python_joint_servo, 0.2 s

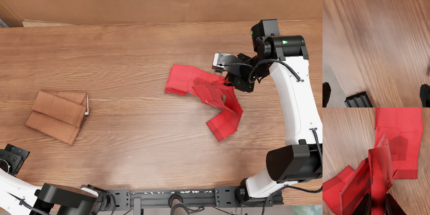R joints 2 102 103 -84 -19 -71, 353 -183 229, 14 32 -94, 96 -28 5, 11. L joints 68 78 67 -69 0 -1, 97 489 169, 6 16 -99, 93 -36 0, 90. Camera 35 36 906, 33 0 -94, -2 -100 0
right.servo_j([0.031, 1.776, 1.803, -1.474, -0.340, -1.240])
right.gripper.move(0.011)
left.servo_j([1.183, 1.355, 1.164, -1.210, 0.005, -0.014])
left.gripper.move(0.090)

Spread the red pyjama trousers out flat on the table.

right.servo_j([-0.099, 1.769, 1.680, -1.438, -0.313, -1.415])
right.gripper.move(0.000)
